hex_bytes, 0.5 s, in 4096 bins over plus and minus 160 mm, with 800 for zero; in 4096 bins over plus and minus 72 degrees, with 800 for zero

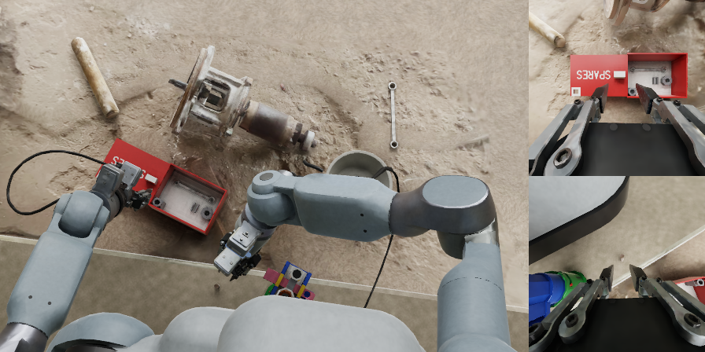R -85 1372 70, -34 84 -43, -79 -1 61, 31. L -293 1416 278, 19 91 37, 90 0 -45, 48. Camera 1551, 0 98 21, 100 0 0

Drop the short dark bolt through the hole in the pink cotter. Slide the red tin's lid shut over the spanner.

820839A6D7FF7FD7FDB388127E8AB880080080082E
